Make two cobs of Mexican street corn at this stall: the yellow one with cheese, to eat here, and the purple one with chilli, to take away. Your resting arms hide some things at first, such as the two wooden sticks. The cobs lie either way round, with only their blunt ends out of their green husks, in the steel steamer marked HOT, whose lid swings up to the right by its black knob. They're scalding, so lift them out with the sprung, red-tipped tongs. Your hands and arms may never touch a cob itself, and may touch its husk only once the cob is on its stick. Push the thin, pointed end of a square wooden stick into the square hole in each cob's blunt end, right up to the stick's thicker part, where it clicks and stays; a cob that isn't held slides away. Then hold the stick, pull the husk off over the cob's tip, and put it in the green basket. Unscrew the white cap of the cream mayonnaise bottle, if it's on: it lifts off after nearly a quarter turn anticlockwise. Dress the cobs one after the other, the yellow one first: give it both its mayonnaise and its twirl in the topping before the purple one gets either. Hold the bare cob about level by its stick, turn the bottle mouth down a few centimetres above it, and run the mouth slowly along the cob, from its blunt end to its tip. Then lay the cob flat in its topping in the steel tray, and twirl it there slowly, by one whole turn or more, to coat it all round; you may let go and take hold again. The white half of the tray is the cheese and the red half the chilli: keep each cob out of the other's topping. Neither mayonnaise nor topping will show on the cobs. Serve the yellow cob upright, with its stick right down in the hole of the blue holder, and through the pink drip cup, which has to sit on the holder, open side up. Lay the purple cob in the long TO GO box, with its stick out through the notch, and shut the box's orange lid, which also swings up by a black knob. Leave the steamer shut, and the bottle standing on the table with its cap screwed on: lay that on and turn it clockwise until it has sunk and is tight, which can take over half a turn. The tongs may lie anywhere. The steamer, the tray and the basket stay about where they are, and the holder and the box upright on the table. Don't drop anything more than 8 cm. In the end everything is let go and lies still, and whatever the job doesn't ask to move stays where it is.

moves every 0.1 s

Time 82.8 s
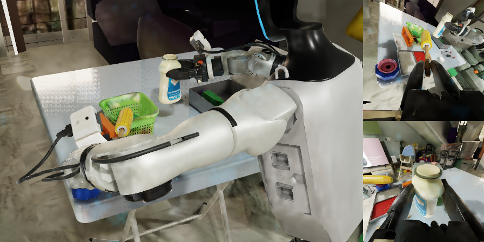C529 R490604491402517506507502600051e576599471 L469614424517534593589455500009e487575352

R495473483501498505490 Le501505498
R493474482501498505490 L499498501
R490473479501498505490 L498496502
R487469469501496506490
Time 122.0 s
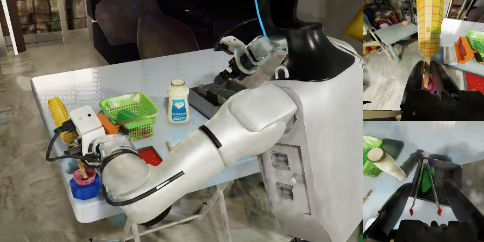C529 R529622515454573552575500567069e587586473 L442625435438543566573500569010e485594363

L499497500
R501499502 L499496500
L499496500
L499496500
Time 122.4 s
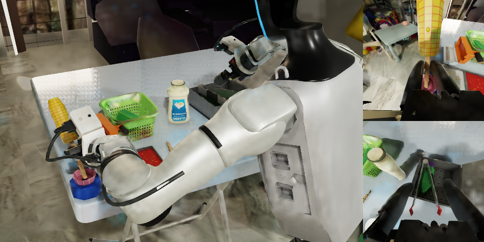C529 R529622515454573552575499567069e587587473 L442625435438543566573500568010e485595363

L499497500
L500498500
hold
hold
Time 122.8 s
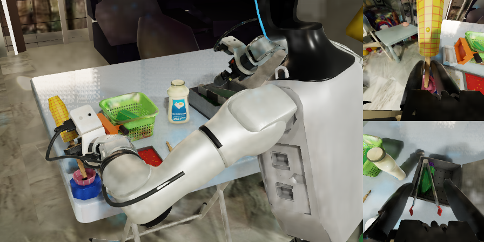C529 R529622515455573552575499567069e587587473 L442624435438542566573500568010e485595362

hold
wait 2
L501502500501500501491
L502505500502500502491
L502507501
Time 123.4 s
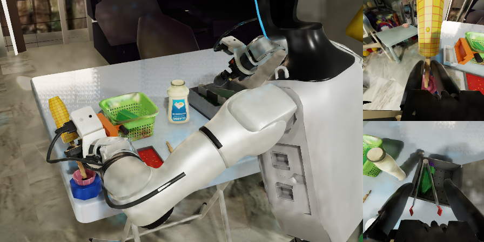C529 R529622515454573552575499567069e587587473 L443625435437540567573500569010e486595362

L501508501
L500507501
L500505501
L501504501
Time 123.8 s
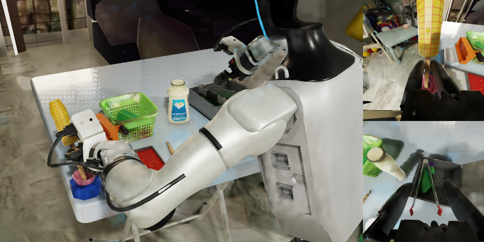C529 R529622515454573552575499567069e587587473 L442626435437539567573500569010e486596363

L500503502
L500503503
L499503503
L500503503
